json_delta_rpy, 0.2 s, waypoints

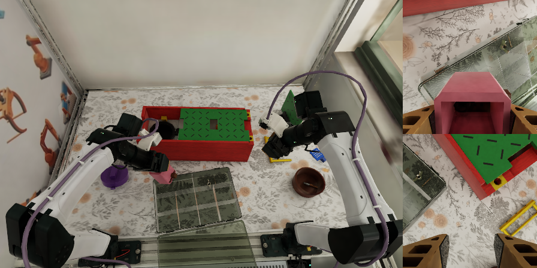R 265 -226 236, 31 38 -87, 77 -64 -1, 39. L 236 136 157, 5 -50 -86, -27 -84 47, 54. Camera -102 16 879, 54 -3 -84, -5 -100 1

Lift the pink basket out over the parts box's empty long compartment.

{"right": {"position": {"x": 0.1, "y": 0.6, "z": 0.1}, "rotation": {"roll": -0.2, "pitch": 0.1, "yaw": 0.0}, "grip": 0.43}, "left": {"position": {"x": -4.2, "y": -0.7, "z": -11.5}, "rotation": {"roll": -1.9, "pitch": -1.9, "yaw": -0.4}, "grip": 0.14}}
